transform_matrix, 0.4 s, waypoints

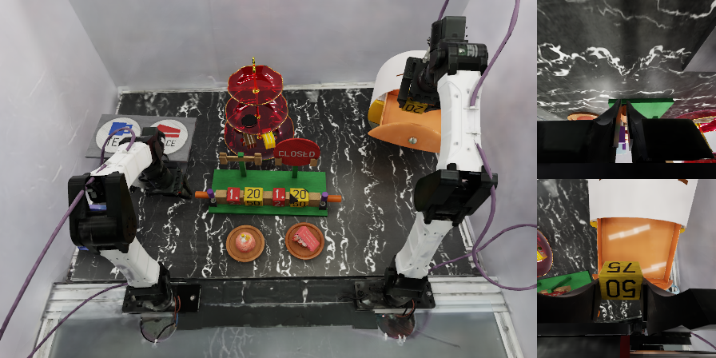R 411 -357 286, 54 -13 -84, -27 -96 -3, 54. L 289 265 49, 2 -9 -100, 100 -3 2, 5. Camera -189 3 940, 51 1 -86, -1 -100 -2
right matrix: 0.802 -0.266 0.535 0.411 -0.236 -0.964 -0.126 -0.357 0.549 -0.025 -0.835 0.286; gripper: 0.054
left matrix: 0.036 0.999 0.020 0.289 0.995 -0.034 -0.091 0.265 -0.090 0.024 -0.996 0.049; gripper: 0.005

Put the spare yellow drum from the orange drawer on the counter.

right matrix: 0.712 0.327 0.621 0.346 0.283 -0.943 0.173 -0.271 0.643 0.052 -0.764 0.310; gripper: 0.043
left matrix: 0.037 0.999 0.019 0.289 0.995 -0.035 -0.091 0.265 -0.090 0.022 -0.996 0.049; gripper: 0.004
